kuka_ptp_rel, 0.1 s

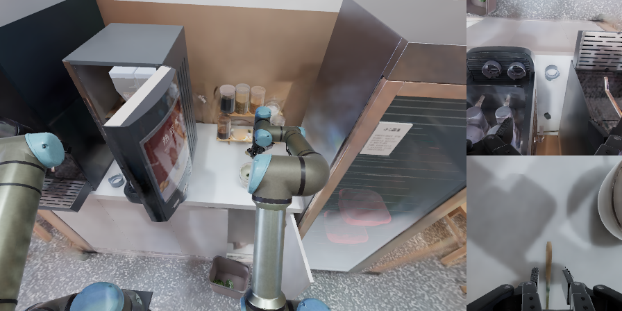R joints 90 -43 66 -113 -91 -36, 771 -168 50, 0 0 -100, -60 80 0, 30. L joints 110 -115 106 -111 -100 17, 371 529 444, 51 1 -86, -2 100 0, 88. Camera -93 -59 969, 69 2 -73, 6 -100 3

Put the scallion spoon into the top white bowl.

R: PTP_REL {A1 0.01, A2 0.35, A3 0.67, A4 -1.18, A5 0.00, A6 0.60}
R: GRIP(30.1)
